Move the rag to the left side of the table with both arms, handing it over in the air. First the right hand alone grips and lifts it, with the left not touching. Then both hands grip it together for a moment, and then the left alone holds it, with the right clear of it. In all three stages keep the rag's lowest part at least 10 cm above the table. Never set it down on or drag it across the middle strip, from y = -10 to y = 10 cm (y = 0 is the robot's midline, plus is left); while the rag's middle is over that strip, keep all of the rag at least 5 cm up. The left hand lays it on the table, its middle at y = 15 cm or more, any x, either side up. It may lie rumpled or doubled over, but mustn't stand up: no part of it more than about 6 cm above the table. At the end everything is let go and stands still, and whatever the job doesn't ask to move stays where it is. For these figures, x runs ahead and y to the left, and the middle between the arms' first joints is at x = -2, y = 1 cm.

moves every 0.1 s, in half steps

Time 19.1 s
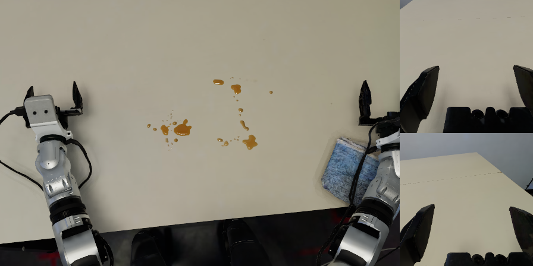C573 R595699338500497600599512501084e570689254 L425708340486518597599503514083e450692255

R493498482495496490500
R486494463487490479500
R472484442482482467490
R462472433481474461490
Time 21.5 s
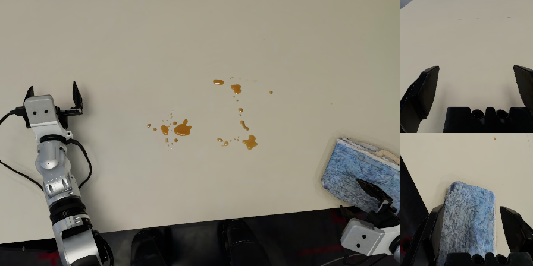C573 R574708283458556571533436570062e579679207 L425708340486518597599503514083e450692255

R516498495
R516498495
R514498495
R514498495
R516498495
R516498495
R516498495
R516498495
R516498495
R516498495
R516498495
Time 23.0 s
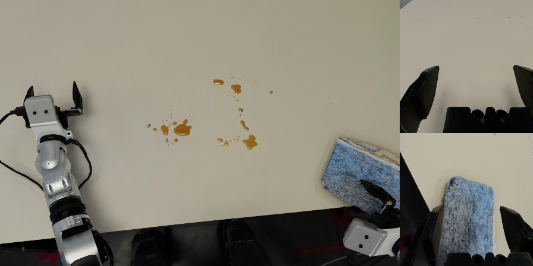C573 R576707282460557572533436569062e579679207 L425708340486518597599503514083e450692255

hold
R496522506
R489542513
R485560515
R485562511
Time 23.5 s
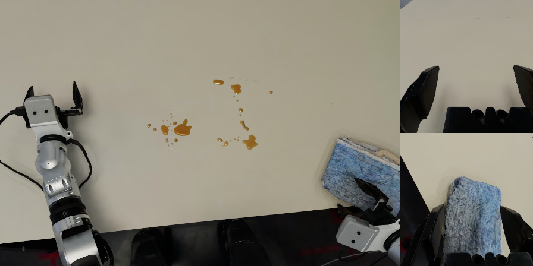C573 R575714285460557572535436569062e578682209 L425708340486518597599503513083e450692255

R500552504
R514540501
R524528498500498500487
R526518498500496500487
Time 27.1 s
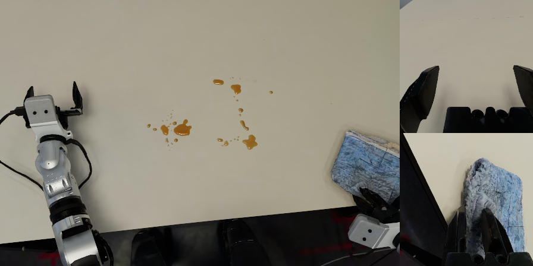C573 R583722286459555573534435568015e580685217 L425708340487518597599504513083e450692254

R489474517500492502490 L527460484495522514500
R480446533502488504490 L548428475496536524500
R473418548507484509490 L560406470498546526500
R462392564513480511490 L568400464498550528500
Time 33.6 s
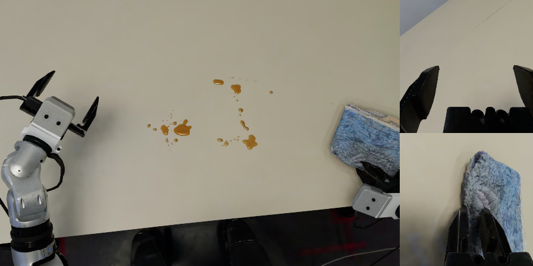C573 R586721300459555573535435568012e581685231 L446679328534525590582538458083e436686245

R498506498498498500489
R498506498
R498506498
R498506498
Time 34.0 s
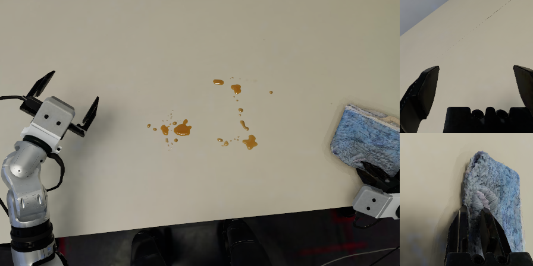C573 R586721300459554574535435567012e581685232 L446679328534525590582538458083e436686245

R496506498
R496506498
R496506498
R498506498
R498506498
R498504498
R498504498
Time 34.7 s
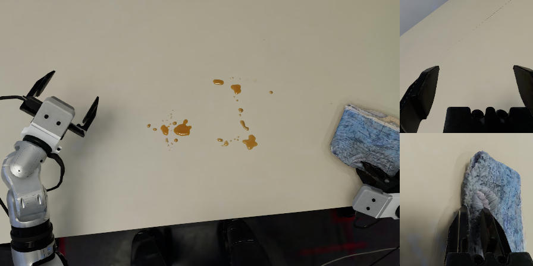C573 R586721300459554573535435568012e581685232 L446679328534525590582538458083e436686245

R498504498
R498504498
R498504498
R498504498
R498504498
R498504498
R498504498
R498504498
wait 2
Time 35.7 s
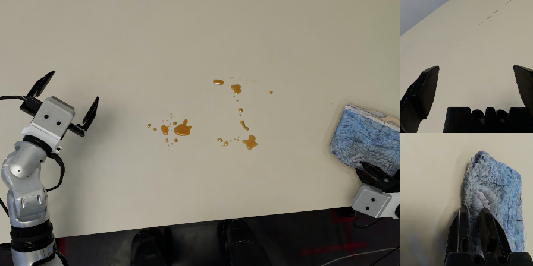C573 R586722300459555573534435568012e581685232 L446679328534525590582538458083e436686245

hold
R502490500
R504478502
R504464506
R505452512
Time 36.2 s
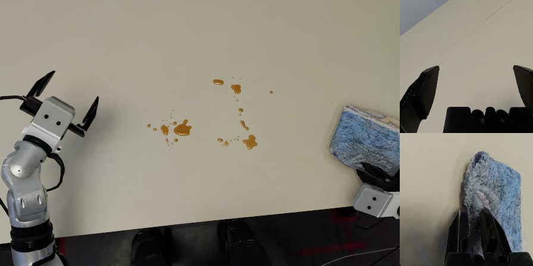C573 R586720299459558570533438571012e582684231 L446679328534525590582538458083e436686245

R507448516506504502490
R507450516508504503490
R505462512508502503490
R503474510508502501490
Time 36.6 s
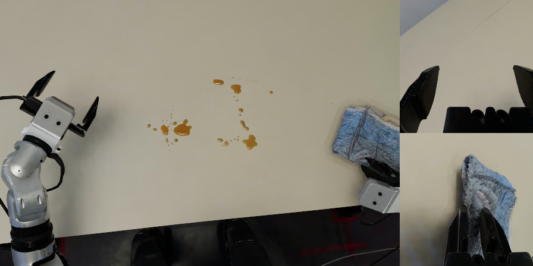C573 R586715300459558570533438571012e583682230 L446679328534525590582538458083e436686245

R503482508506502500490
R503482508506502500490
R505484508506502500490
R505484508508502503490
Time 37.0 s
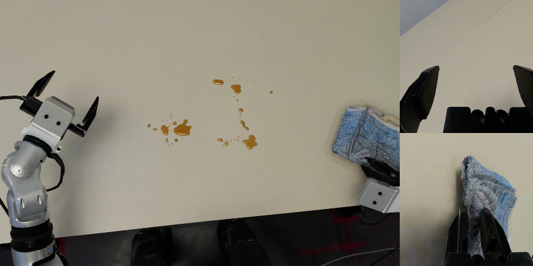C573 R586715300459558570533438571012e583682230 L446679328534525590582538458083e436686245

R503484508508502503490
R503484508508502503490
R503484508508502503490
R503484508508502503490
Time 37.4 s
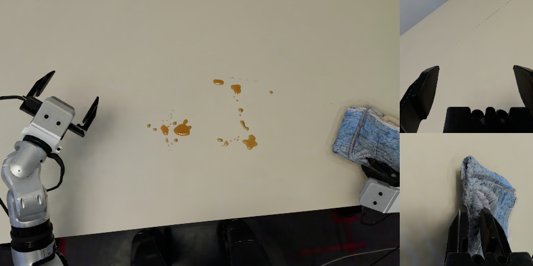C573 R586715300459558570533438571012e583682230 L446679328534525590582538458083e436686245

R503484508506502502490
R503484508506502502490
R503484510506504500490
R503482510508502501490
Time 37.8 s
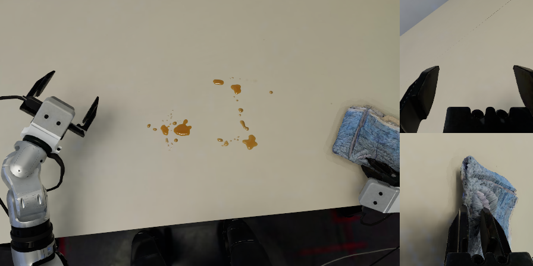C573 R586715300459558570533438571012e583682230 L446679328534525590582538458083e436686245

R503482510508502501490
R505484508508502501490
R505484508508502501490
R505486508508502501490
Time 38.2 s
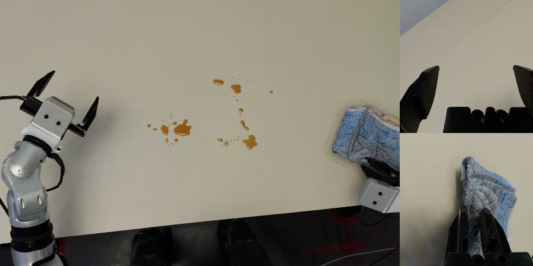C573 R586715300459558570533438571012e583682230 L446679328534525590582538458083e436686245

R505486508506502500490
R505486508506502500490
R503486508506502500490
R503486508506502500490
R503486508506502500490
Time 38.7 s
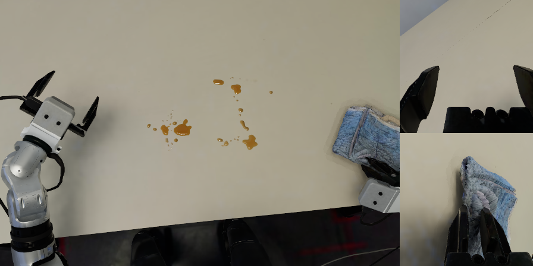C573 R586715300459558570533438571012e583682230 L446679328534525590582538458083e436686245

R503486508506502500490
R503484508506502500490
R494494494506498500490
R485502477506494500490
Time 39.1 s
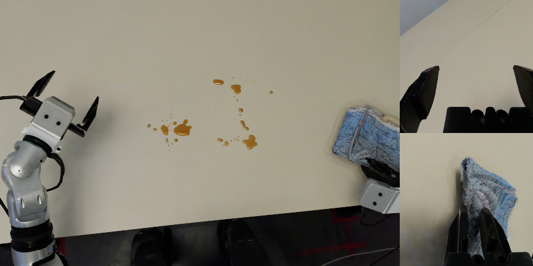C573 R586715299458558570532438571012e583682229 L446679328534525590582538458083e436686245

R473512458506488502490
R465514450506484502490
R462510443508482503490
R465504446508480501490
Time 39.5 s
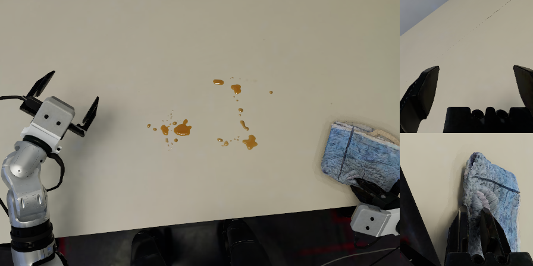C573 R580719289451557566526438574012e582683222 L446679328534525590582538458083e436686245

R476498464506486500490
R482496469506488500490
R482498467504490500490
R482498465504490502490
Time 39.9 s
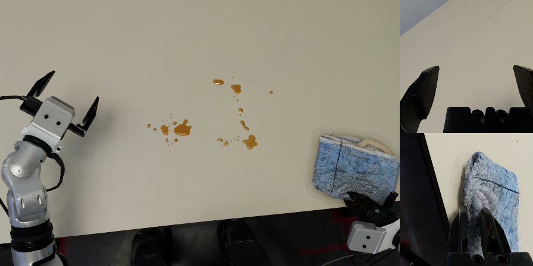C573 R576720283446557562520437575012e581683218 L446679328534525590582538458083e436686245

R486496473504492502490
R489496479506494502490
R491494483506496502490
R493494484504496502490
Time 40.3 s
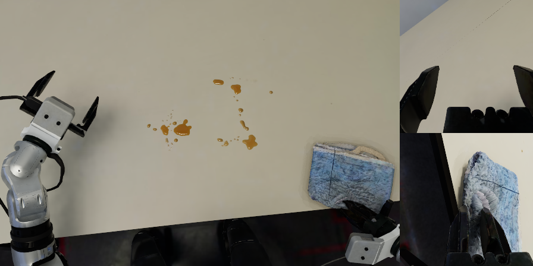C573 R574720279443556560516436575012e581683216 L446679328534525590582538458083e436686245

R495496484
R495496486504496502490
R495494486
R497496490
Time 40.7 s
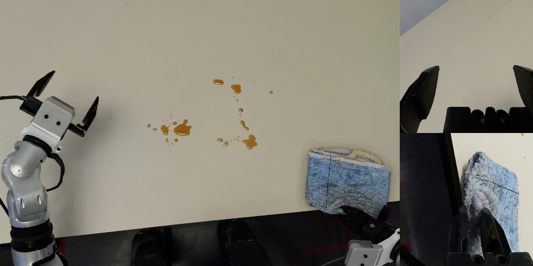C573 R573720276441556558513436576012e581682214 L446679328534525590582538458083e436686245

R500496496502502502540
R500494500504502502540
R502496500502502502540
R502496500502502502530
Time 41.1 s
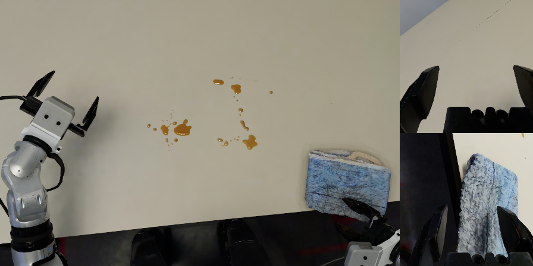C573 R573720276441556558513436575059e580682214 L446679328534525590582538458083e436686245

R502496500502502502516
R502496500502502502506
R502496500
R504496502
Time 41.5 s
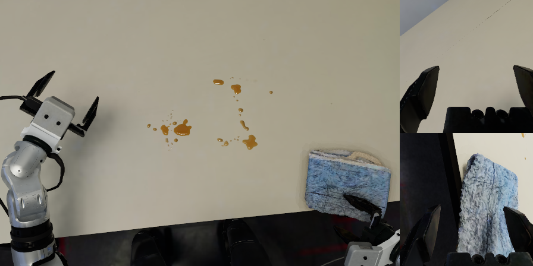C573 R573720276441556558513436575070e580682214 L446679328534525590582538458083e436686245

R504496500
R504498500
hold
hold
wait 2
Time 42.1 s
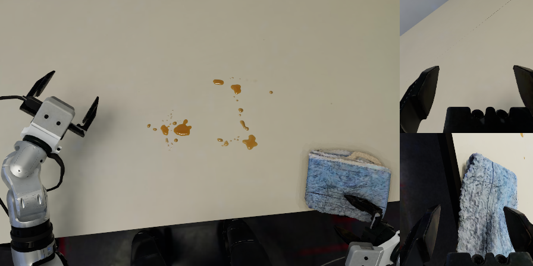C573 R573720275441556559514436575070e581683214 L446679328534525590582538458083e436686245

R509502509502502500506
R517508517502500500506
R518510527
R514512529
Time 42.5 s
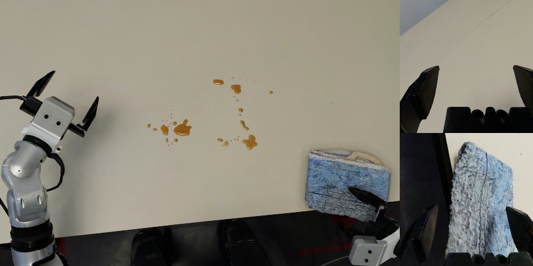C573 R575720279441555560514434574075e581683219 L446679328534525590582538458083e436686245

R508508527
R506506524
R503490512
R502476504
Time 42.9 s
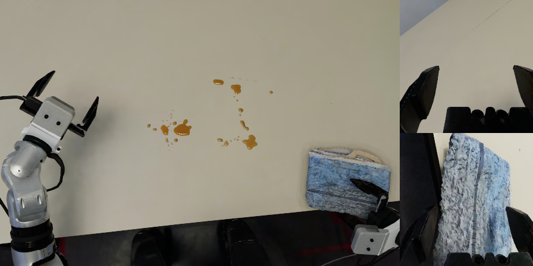C573 R577720283441555559514435575075e582683223 L446679328534525590582538458083e436686245

R498466500
R496464504
R498478504502502500479
R498494504502502500479
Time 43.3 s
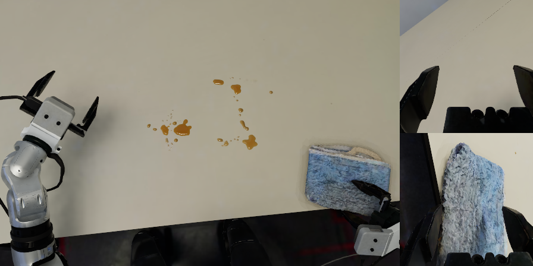C573 R576716283441556558514436575061e583681220 L446679328534525590582538458083e436686245

R500504502502502500470
R500512496500500500481
R500516494500500500474
R498518494500500500483
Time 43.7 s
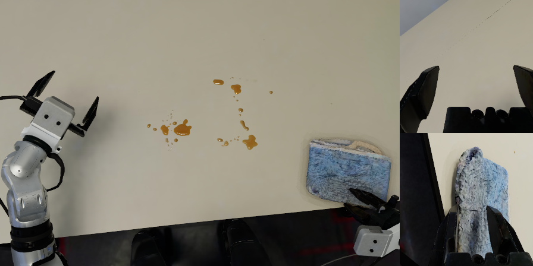C573 R576717282441555559515435575026e583682220 L446679328534525590582538458083e436686245

R498516494498500498471
R498508498500500498479
R498504500500498498492
R498504500500498500493
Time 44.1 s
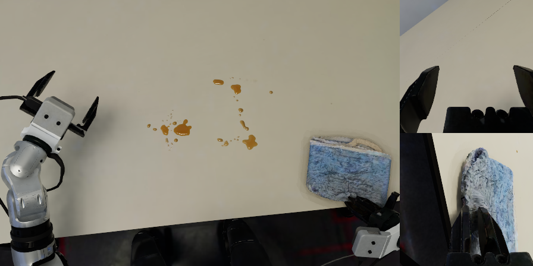C573 R576718282441555559515435575009e582682220 L446679328534525590582538458083e436686245

R498504498500498500493
R500504498498500500493
hold
hold
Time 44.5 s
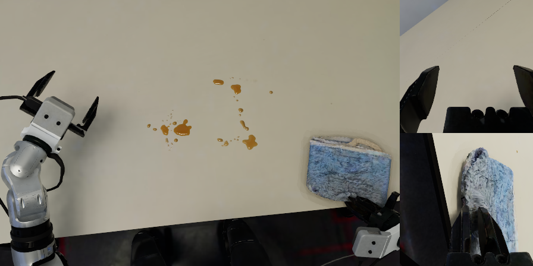C573 R576718282441555559515435575009e582682221 L446679328534525590582538458083e436686245

hold
hold
hold
hold
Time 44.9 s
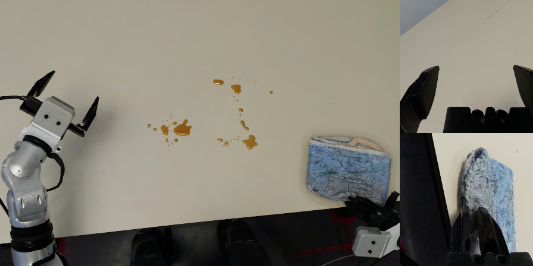C573 R576718282441555559515435575009e582683220 L446679328534525590582538458083e436686245

R489504491504496498493
R479506485510494499493
R469506476516490497493
R468504474518490495493
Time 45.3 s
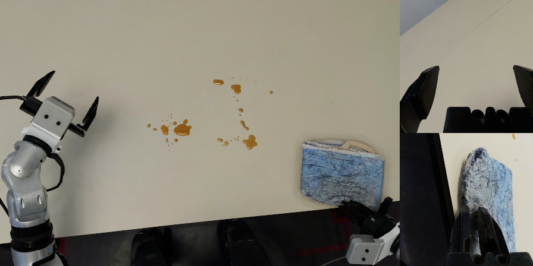C573 R572719279439551561513431571009e581684218 L446679328534525590582538458083e436686245

R477502482514492495493
R479502485512494495493
R483504485510494497493
R479504483510494497493
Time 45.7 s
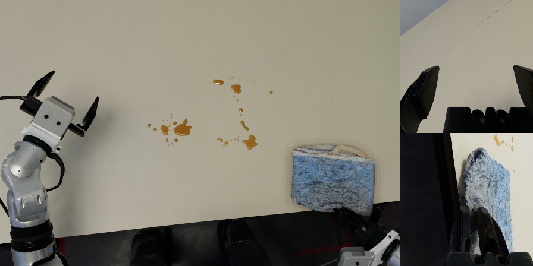C573 R568720277438548562509426567009e578687215 L446679328534525590582538458083e436686245

R485502487510494497493
R485504487508496497493
R487504489508496499493
R487504489508496499493
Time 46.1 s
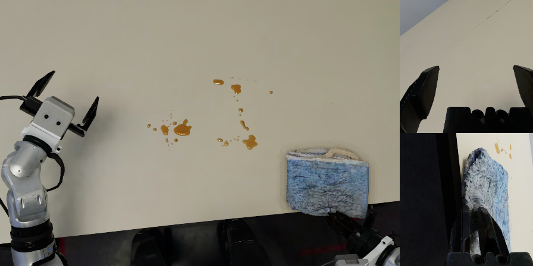C573 R566720275437545563507422563009e576689213 L446679328534525590582538458083e436686245

R487504487508496499493
R493504491
R496502496502500498540
R500502498500500498540
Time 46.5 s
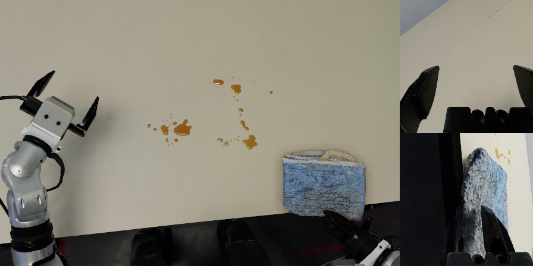C573 R565720274436544563505421560028e574690213 L446679328534525590582538458083e436686245

R500502498500500500540
R500502498500500500532
R500502498500500500519
R500502500500500500508
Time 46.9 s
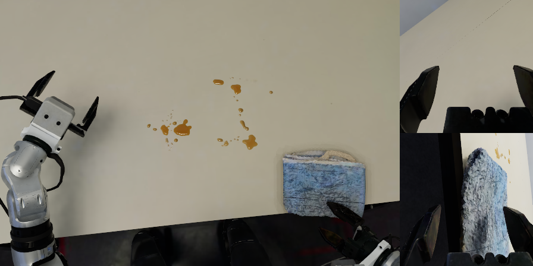C573 R565720274436544563505421560069e574690213 L446679328534525590582538458083e436686245

hold
hold
hold
hold
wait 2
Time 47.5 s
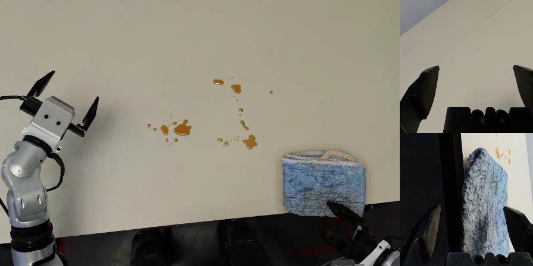C573 R565721273436544563505421561070e574690213 L446679328534525590582538458083e436686245

hold
R499506510502504496500
R499512520504508494500
R501524520507510492494
R503530514507508490494
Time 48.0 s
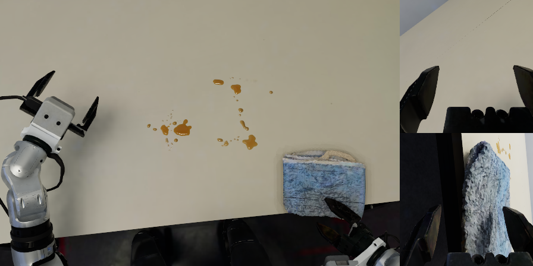C573 R564723276440543567506419558067e571693214 L446679328534525590582538458083e436686245

R504524504505504492500
R504520498500502496494
R502516498500500498494
R500510498498500500486
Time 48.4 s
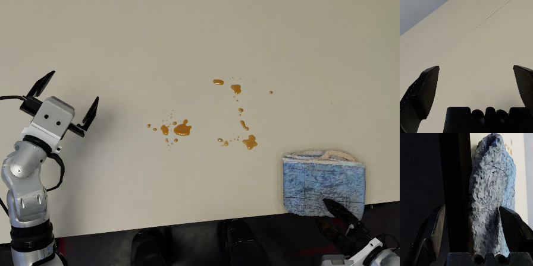C573 R565726277442542569505417555057e569695216 L446679328534525590582538458083e436686245

R498506494496500500489e509490489
R498498496496500500482e513484483
R496494496496498498487
R494490500496498500480
